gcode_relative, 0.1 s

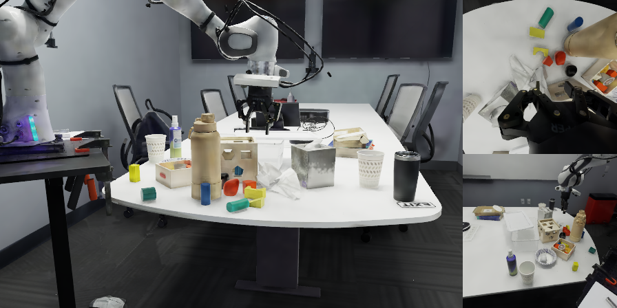R 651 -261 197, -6 2 -100, -73 68 6, 60. Camera 21 -1433 403, 41 89 -20, 91 -42 -1

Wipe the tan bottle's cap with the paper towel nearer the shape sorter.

G91 G1 X0.0 Y0.0 Z0.0 A0.0 B0.0 C0.0 S60.4
